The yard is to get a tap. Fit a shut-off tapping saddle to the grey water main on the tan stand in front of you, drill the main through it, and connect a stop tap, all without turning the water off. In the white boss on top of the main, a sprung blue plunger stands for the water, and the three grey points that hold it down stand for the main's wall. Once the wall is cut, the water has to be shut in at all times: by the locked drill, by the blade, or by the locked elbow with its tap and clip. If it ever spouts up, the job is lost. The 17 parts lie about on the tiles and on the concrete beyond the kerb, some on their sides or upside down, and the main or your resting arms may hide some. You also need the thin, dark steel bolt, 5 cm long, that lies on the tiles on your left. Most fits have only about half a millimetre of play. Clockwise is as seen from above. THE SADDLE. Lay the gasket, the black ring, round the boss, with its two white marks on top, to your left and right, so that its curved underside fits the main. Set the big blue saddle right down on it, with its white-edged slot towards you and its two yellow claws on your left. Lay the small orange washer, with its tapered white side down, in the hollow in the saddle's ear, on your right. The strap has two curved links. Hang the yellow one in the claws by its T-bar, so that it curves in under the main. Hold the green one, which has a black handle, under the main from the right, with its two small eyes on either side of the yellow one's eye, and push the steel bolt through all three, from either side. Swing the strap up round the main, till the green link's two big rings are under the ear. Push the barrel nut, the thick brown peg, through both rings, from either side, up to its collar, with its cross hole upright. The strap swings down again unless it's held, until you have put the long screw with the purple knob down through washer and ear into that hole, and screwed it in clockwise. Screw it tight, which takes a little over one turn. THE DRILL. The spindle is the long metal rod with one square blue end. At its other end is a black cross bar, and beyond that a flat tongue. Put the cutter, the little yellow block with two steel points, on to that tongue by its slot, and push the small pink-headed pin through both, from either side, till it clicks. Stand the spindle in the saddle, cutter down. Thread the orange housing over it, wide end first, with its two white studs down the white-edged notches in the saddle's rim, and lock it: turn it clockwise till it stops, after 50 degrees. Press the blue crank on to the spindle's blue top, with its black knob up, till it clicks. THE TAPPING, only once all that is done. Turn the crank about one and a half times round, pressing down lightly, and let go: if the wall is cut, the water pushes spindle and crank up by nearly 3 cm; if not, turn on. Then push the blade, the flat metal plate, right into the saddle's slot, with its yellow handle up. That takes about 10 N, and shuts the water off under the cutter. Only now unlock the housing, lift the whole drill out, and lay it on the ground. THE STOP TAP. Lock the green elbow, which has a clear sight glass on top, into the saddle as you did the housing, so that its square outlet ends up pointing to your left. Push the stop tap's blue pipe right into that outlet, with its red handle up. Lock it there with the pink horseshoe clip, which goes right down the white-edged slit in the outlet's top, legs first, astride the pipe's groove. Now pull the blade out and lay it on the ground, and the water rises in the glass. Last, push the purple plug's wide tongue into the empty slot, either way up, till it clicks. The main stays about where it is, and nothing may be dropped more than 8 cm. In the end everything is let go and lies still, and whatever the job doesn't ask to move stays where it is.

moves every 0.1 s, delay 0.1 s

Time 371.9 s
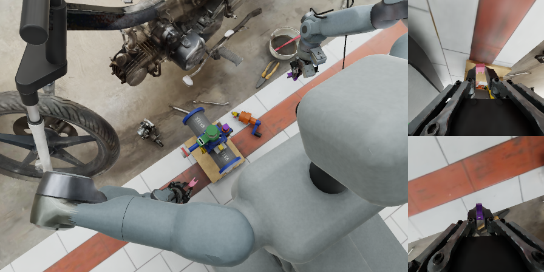C575 R594825400500598483404495471014e632675381 L486816287535588532421510560019e423668258

R469476449489520503490 L512435515487471489490
R465475449490519504490 L511437516487469487490
R466475450490519505490 L508445518487470486490
R466475448490519505490 L507451517488471485490e507481450
R467475450490519504490 L503460517489473486490e507491454
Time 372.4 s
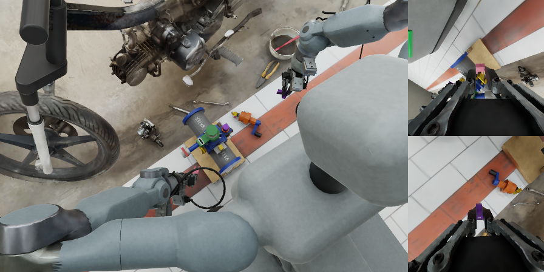C575 R578813375484593467401487511014e640670378 L491787294538588527408539504019e423647238

R465473448489518504490 L503466516490474486490
R465473449490518504490e521503486 L501473516491477486490
R466473449490518505490e521505485 L501478514491479487490
R466472448489518505490 L498483512491479488490
R466472449489517504490 L498484512491480488490
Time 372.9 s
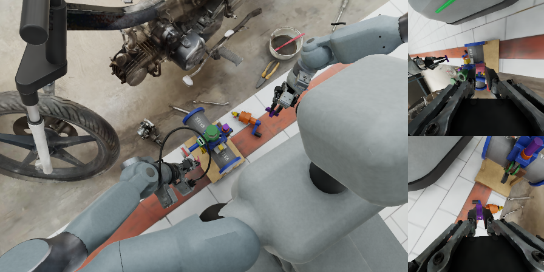C575 R561801350465585461413486547014e649670373 L493772300549582529430557457019e426644223

R465471449488516503490 L498487511491481487490
R466471449488516503490 L498490510491483488490
R470473455489514502490e507509492 L497492510491483488490
R475475459490512501490e506510493 L498492510491483488490e501506494
R474476464491512501490 L498495510491483488490e500506496
